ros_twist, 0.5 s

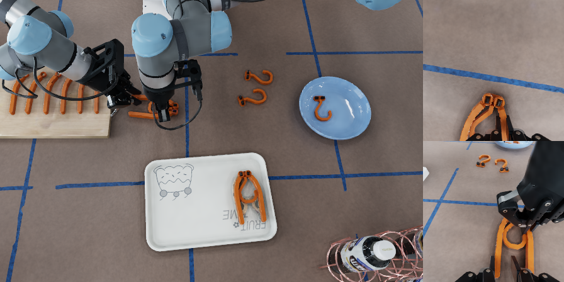R 361 -140 28, -2 58 -82, 100 4 0, 29. L 411 -68 19, 0 0 -100, 99 14 0, 11. Camera 857 -12 814, -41 8 -91, 7 100 6

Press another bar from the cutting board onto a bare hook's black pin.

right_twist: {linear: {x: -0.031, y: -0.229, z: 0.075}, angular: {x: -0.32, y: -0.31, z: 0.60}}
right_gripper: {position: 0.019}
left_twist: {linear: {x: 0.131, y: 0.024, z: 0.099}, angular: {x: 0.00, y: 0.00, z: 0.81}}
left_gripper: {position: 0.000}
